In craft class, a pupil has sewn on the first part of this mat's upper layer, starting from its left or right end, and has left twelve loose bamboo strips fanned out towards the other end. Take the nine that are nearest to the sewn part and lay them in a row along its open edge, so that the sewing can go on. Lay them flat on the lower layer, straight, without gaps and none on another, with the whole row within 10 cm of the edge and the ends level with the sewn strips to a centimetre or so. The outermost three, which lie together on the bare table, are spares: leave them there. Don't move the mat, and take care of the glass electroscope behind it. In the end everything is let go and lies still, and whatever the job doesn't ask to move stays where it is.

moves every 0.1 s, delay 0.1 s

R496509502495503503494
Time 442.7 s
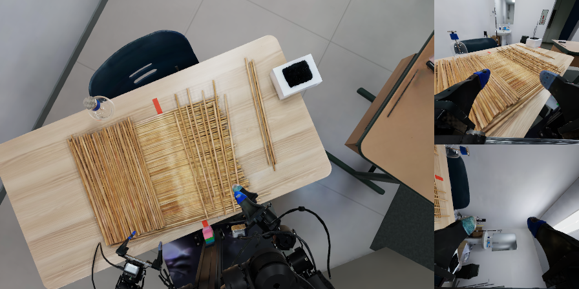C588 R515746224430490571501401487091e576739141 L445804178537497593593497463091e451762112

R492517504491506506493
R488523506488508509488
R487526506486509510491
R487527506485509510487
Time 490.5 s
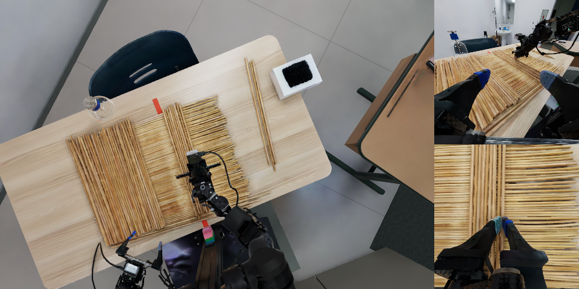C588 R483833248479577561596503529000e532772184 L445804178537497593593497463091e451762112

R507500501
R505501500
R505500500
R505500500
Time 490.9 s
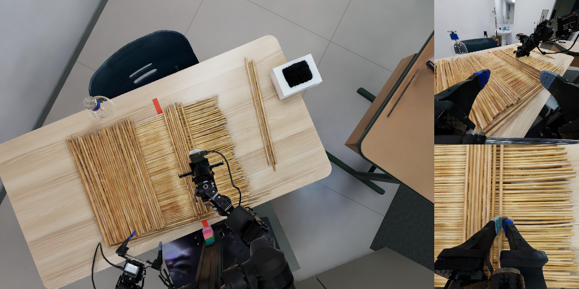C588 R485833249480577561596502529000e534772185 L445804178537497593593497463091e451762112

R503500500
hold
hold
hold
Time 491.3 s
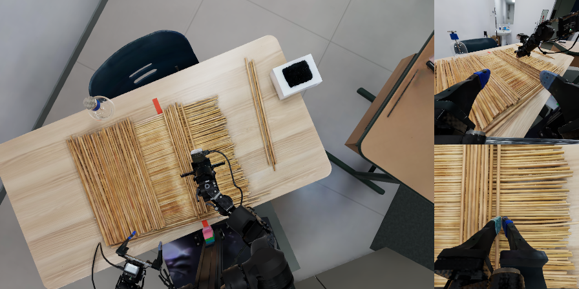C588 R486833249480577561596502529000e535772184 L445804178537497593593497463091e451762112

R499494500500500499514
R500488500501500497507
R498487502502500498509
R493489504
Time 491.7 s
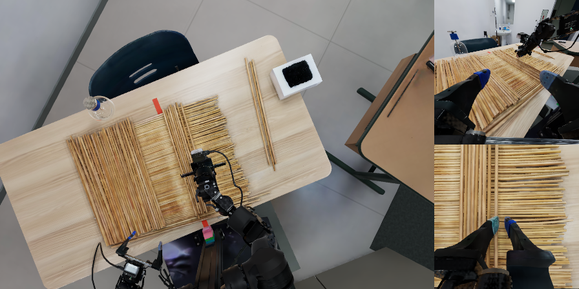C588 R487831248482578560596500528008e535772184 L445804178537497593593497463091e451762112

R494497503
R495501503
R496502502
R497500502
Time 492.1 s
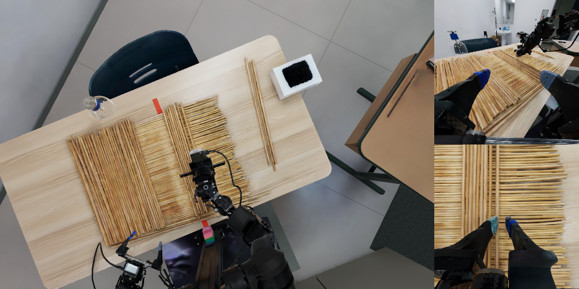C588 R487832248483578560596499528012e535772185 L445804178537497593593497463091e451762112

R496497503
R495496503
R495496503
R497498501
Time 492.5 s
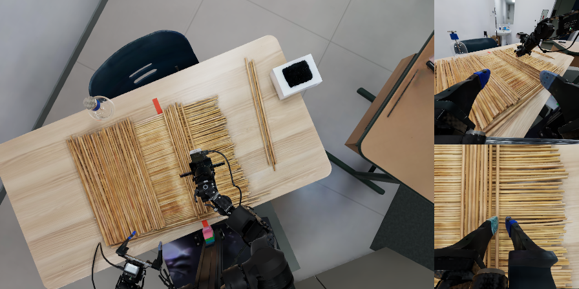C588 R486832249483577561596500528012e535772185 L445804178537497593593497463091e451762112

hold
hold
hold
R498502499
R496504499500499500500
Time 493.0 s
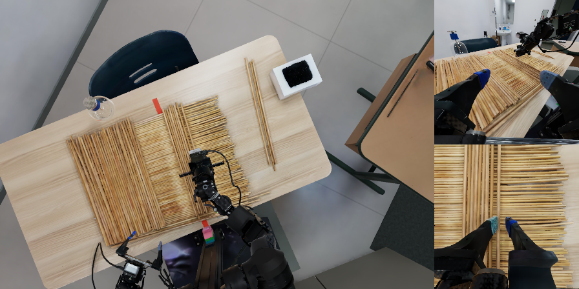C588 R486832249482577561596500528012e534772185 L445804178537497593593497463091e451762112

R496503499
R499504499
R500506499
R500505499
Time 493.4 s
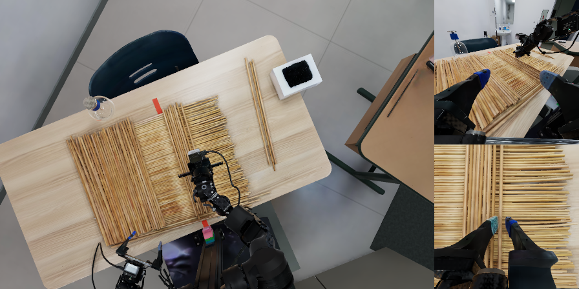C588 R485834248482577561596500529012e533772185 L445804178537497593593497463091e451762112

R500504500
R500504501
R500504500
hold
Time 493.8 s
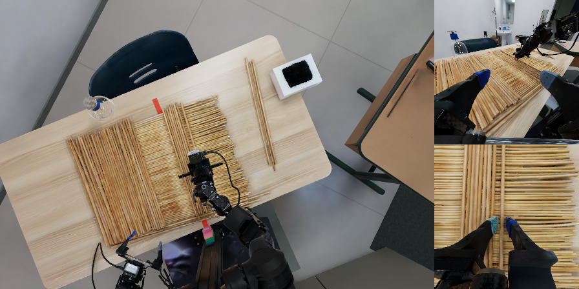C588 R484835248481577562596499530012e532772185 L445804178537497593593497463091e451762112

hold
hold
hold
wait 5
R501500499500500499494
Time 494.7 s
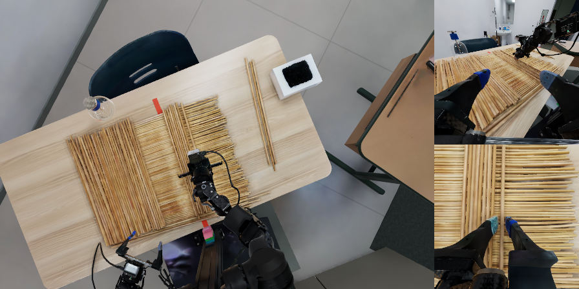C588 R484835249481577562596500529012e532771185 L445804178537497593593497463091e451762112

R501500499500500499494
R497499498
R493498497499499500500
R488499496
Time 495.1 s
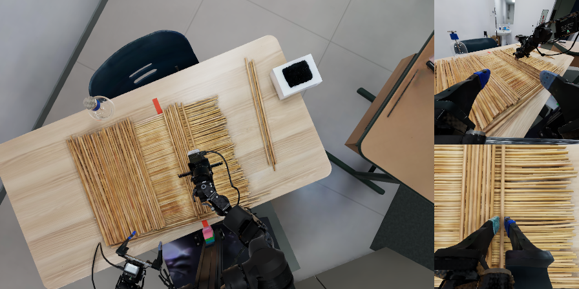C588 R484835248482577561596499529007e531771185 L445804178537497593593497463091e451762112

R485499496499499501500
R483500494
R484500494499498501500
R483500494
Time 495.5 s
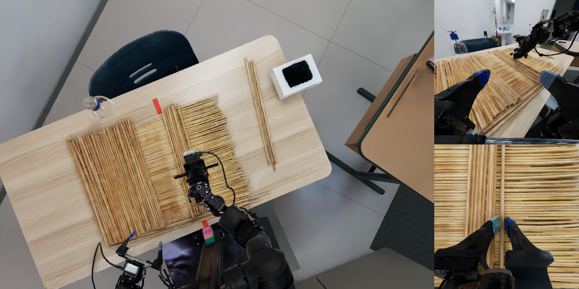C588 R479835247481578560596501529007e528771185 L445804178537497593593497463091e451762112

R484500495500498501500
R488500495
R491500497
R491500497500498500500e498498505
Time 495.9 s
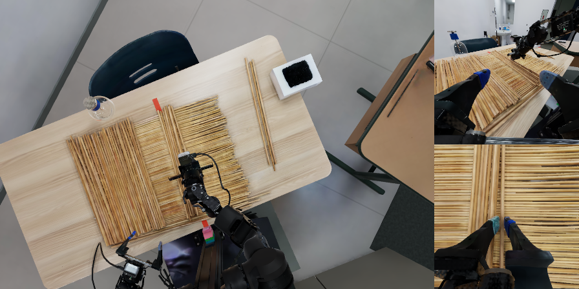C588 R475835246480578560595502530007e525770186 L445804178537497593593497463091e451762112

R490500496e498498505
R492500497
R494500498500499500500
R492500497
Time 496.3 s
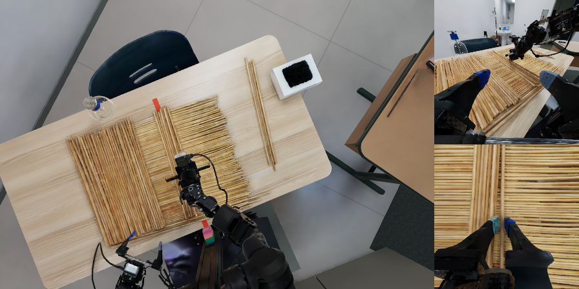C588 R472835245479578559595502531007e523769187 L445804178537497593593497463091e451762112

R493500497
R495500497
R498500498
R498500498
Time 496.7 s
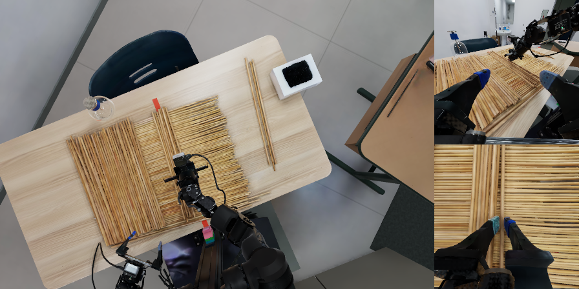C588 R471835244479578559595502532007e522769187 L445804178537497593593497463091e451762112

R498500498
R498500498
hold
hold
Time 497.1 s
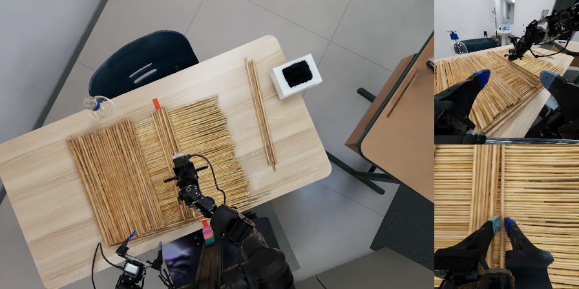C588 R470835244478578558595502532007e522769187 L445804178537497593593497463091e451762112

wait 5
R497499499500500502500
R494499498499500503500
R489499497498499504500
R486499497499499505500
